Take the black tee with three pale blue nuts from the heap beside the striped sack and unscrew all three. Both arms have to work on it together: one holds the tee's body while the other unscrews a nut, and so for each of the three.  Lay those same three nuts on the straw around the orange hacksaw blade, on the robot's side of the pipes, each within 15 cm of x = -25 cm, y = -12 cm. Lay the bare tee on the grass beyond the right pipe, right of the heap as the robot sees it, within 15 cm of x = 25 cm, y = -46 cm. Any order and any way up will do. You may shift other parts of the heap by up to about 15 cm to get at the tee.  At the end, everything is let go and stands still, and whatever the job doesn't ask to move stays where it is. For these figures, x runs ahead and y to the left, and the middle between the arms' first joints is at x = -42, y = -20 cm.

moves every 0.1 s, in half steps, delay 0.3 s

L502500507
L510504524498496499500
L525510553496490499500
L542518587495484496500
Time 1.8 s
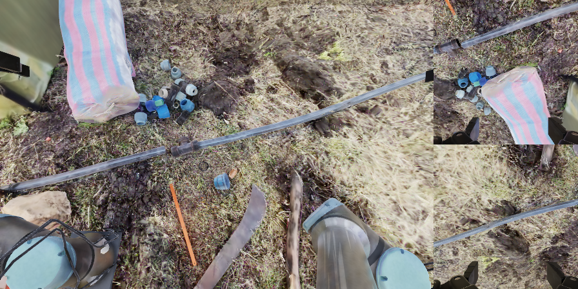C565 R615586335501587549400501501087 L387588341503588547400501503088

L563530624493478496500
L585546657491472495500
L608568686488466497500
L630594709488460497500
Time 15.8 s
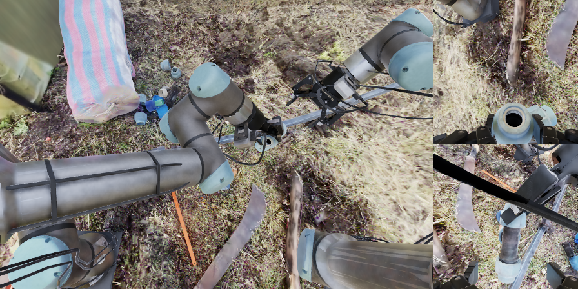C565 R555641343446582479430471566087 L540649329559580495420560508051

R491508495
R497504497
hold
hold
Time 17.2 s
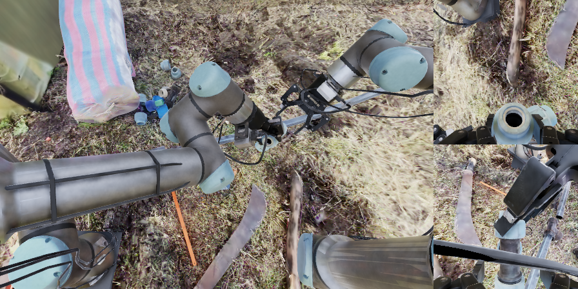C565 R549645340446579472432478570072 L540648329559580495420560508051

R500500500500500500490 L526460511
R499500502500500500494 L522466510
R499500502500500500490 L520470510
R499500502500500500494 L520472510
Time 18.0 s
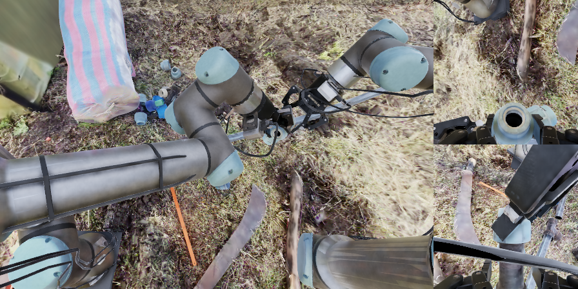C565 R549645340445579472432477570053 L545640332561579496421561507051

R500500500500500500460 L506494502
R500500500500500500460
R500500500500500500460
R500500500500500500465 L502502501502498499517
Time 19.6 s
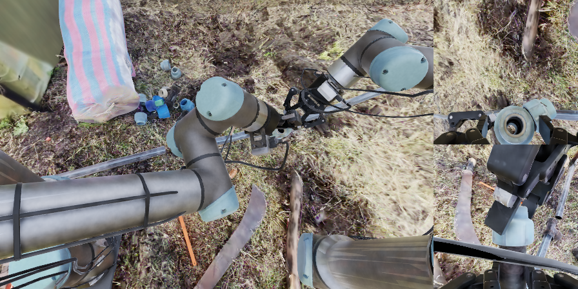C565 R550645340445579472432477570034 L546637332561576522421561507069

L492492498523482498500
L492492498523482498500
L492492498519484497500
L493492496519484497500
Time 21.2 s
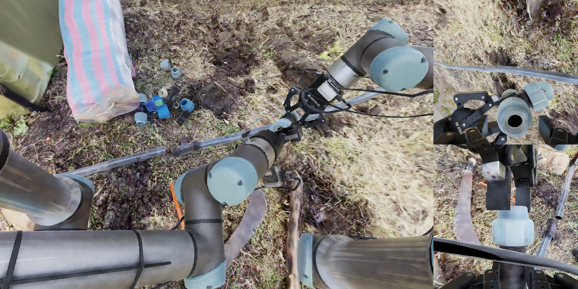C565 R550645340445579472432477570034 L544633331550557565421561507069

hold
hold
hold
hold
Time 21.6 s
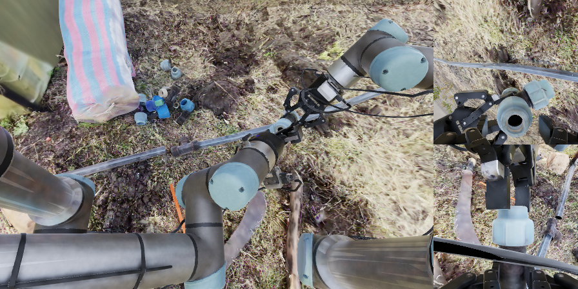C565 R550645340445579472432477570034 L544633331550555567422562507069

hold
L501504502
L503508505498500501500
L507514510
L510518517495500503500
L512520522495500503494
L516520525498500501494
L514518523498500501493
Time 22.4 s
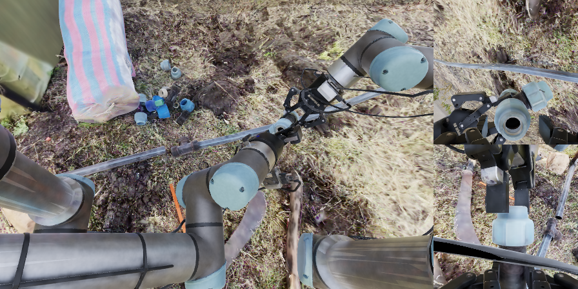C565 R550645340445579472432477570034 L544634331549556567421561507069

L515516521
L511508513498500499460
L506504508500500500460
L501498502493490490460
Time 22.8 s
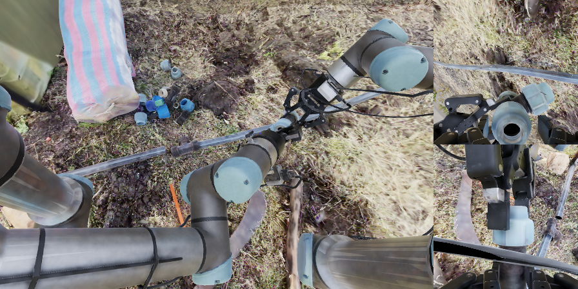C565 R550645340445579472432477570034 L545637334549558566420560506065

L500496500483480479460
L498496499465460453460
L498496499450440434460
L498496499438426416460
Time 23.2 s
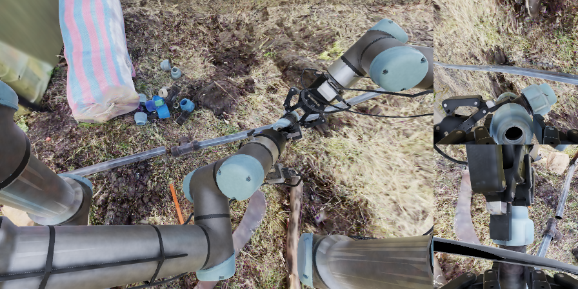C565 R550645340445579472432477570034 L546638335549558565420560506055

L498496499429416405460
L498496499425410398490
L498496499423408395490
L498496499422406395490
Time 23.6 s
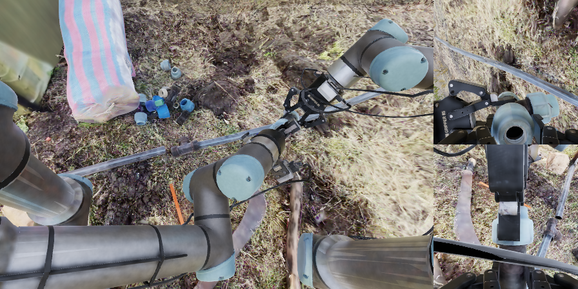C565 R549645340445579472432477570034 L546638335549558565435574483052

L498496499422406395490
L496496499432420408490
L497494497443432424490
L495494496453444437490
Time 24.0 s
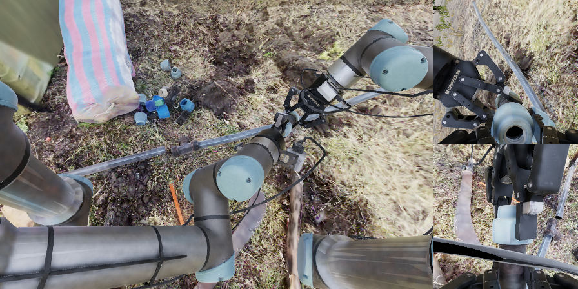C565 R549645340445579472432477570034 L546637335549558566491578438052

L495492495459452445490
L495492495462456450490
L495492495465458453490
L495494496453446437490
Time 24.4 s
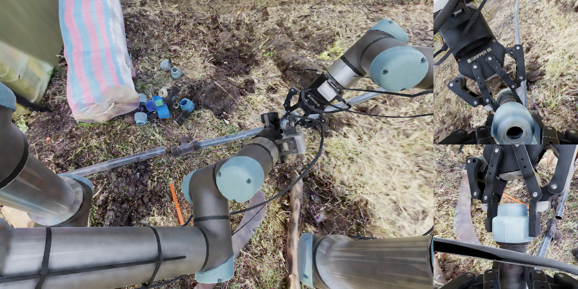C565 R550645340445579472432477570034 L546637334549558566532558425052

L497494497443432422490
L493492494443432424490
L492488492447438429490
L487484486459452447490
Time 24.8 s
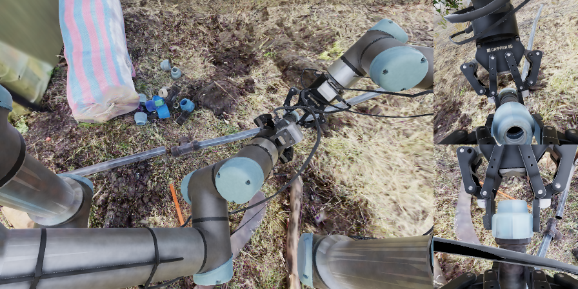C565 R550645340445579472432477570034 L545637334549558565560532427052

L485480481472466461490
L481476478482478476490
L480474476490488485490
L480474474496494493490
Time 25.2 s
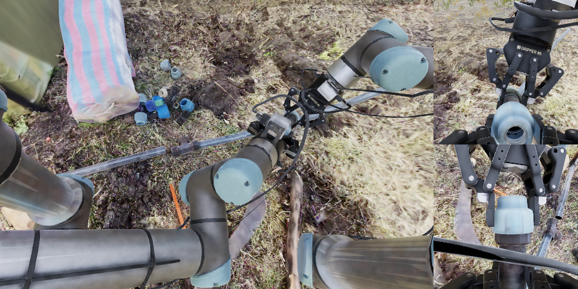C565 R550645340445579472432477570034 L544636333549558565581497442052

L480472474
L485478479
L489484487
L494490492
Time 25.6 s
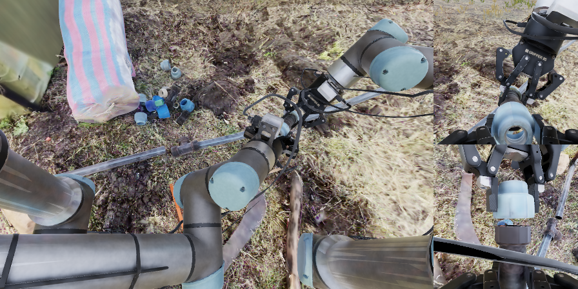C565 R550645340445579472432477570034 L542633330549558565585487448052

L497494497
L499496498
L498496499
L498496499
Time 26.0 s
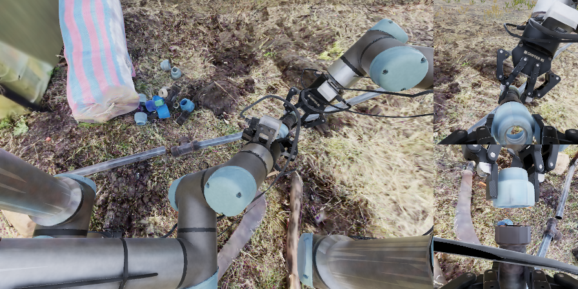C565 R550645340445579472432477570034 L541631328549558565585487448052

hold
hold
hold
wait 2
L500512494499502504490
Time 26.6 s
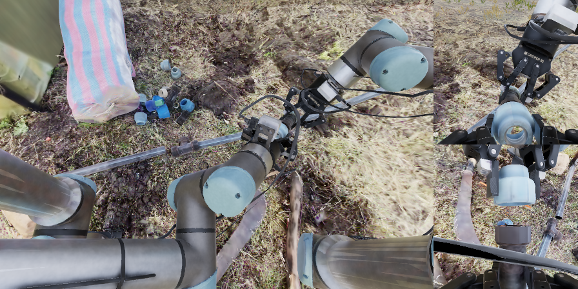C565 R550645340445579472432477570034 L540631328549558565585487448052

L499542475498512514490
L493586444498528531490
L480638407496548551490
L462690371495568569490
L435730340493586583490
L440688367493572569490
L413702351490582574490
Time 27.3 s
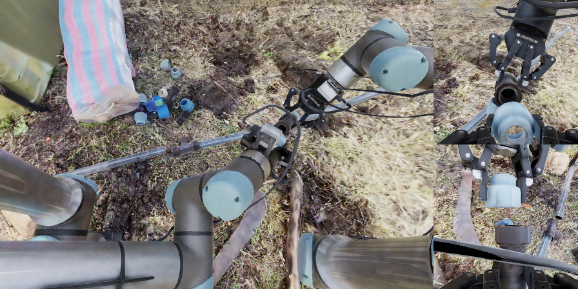C565 R550645340445579472432477570034 L540637324549562562582492443052

L381710338487590577490
L398668369488572563490
L366678354483582568490
L338676351481588569490
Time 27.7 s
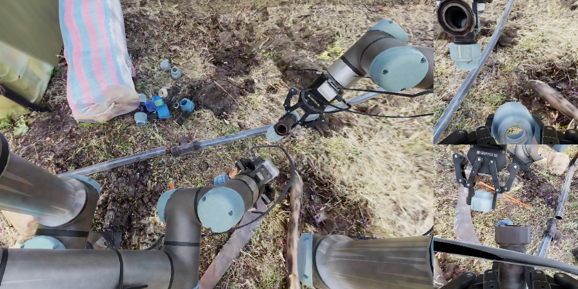C565 R550645340445579472432477570034 L532664305543580543555515418052

L365636381482572555490
L342634376478576556490
L332622380476576556490
L325612384474574555490
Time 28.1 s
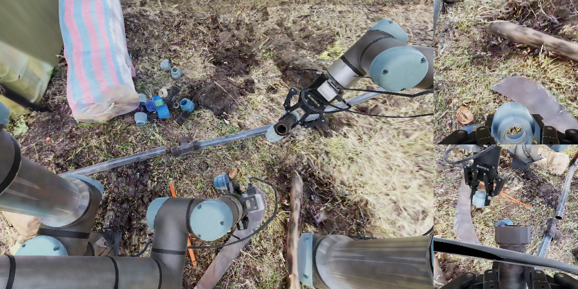C565 R550645340445579472432477570034 L517685287529592525519520404052

L334594397474566549490
L366568421479552538490
L408544449485534525490
L446524470492520514490
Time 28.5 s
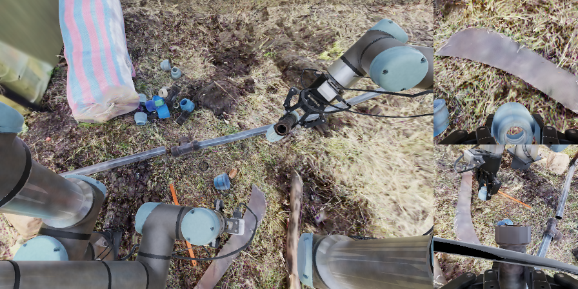C565 R550645340445579472432477570034 L498701273512599509484511402052

L471514484496510507490
L486508492497504503490
L493504496
L497502497
